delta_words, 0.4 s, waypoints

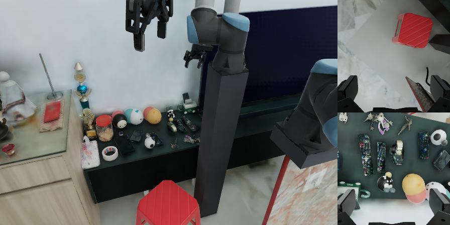R 148 594 1295, -21 97 -9, -87 -23 -43, 84. L -39 170 509, -6 100 6, 49 -2 87, 85. Camera 1212, 0 59 81, 100 0 0

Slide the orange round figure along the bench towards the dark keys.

R open 1 L left 147 down 71 away 139 tipaway 5 cw 6 tipleft 3
